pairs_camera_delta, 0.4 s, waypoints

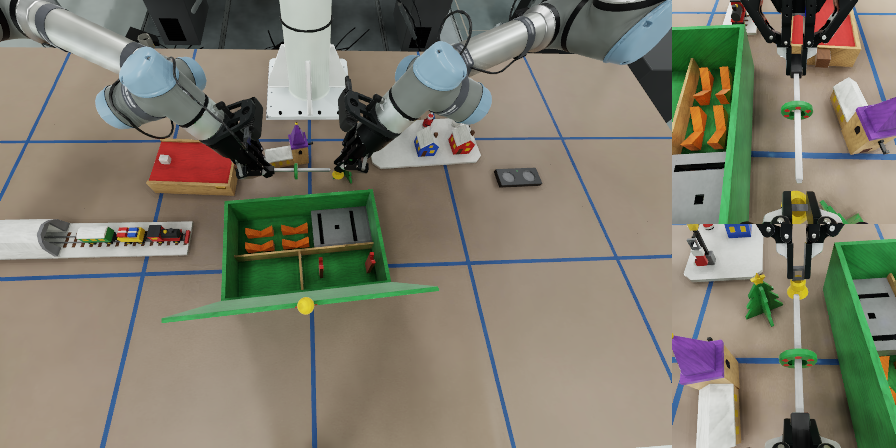R -168 -131 717, 43 35 83, 5 91 -41, 17. L 10 -142 709, -54 37 75, -5 -91 41, 16. Camera 707, 5 -42 -91

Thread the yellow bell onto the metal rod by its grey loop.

R: rotation rx=+0.0 ry=+0.0 rz=-0.1 grip=-16 | L: position x=+1 y=+3 z=+8 rotation rx=+0.0 ry=-0.1 rz=-0.1 grip=-16
